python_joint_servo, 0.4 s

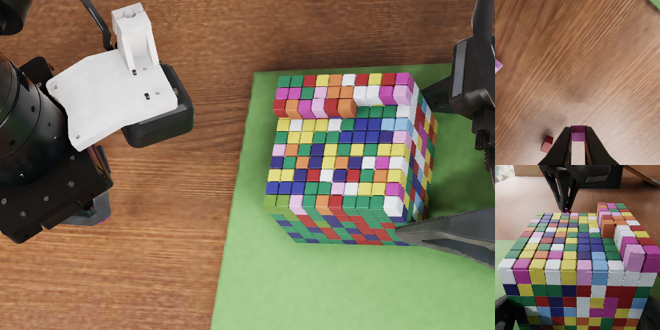R joints 15 135 48 58 -74 -28, 326 10 28, -2 99 -14, 100 2 0, 81. L joints -5 104 60 -47 -1 47, 296 228 30, -2 2 -100, -80 -61 0, 10. Camera 25 -203 698, 37 41 -83, 18 -91 -37
right.servo_j([0.269, 2.353, 0.835, 1.010, -1.293, -0.496])
right.gripper.move(0.081)
left.servo_j([-0.094, 1.811, 1.048, -0.820, -0.013, 0.829])
left.gripper.move(0.010)

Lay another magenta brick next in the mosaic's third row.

right.gripper.move(0.078)
left.servo_j([-0.095, 1.831, 1.060, -0.792, -0.008, 1.351])
left.gripper.move(0.004)
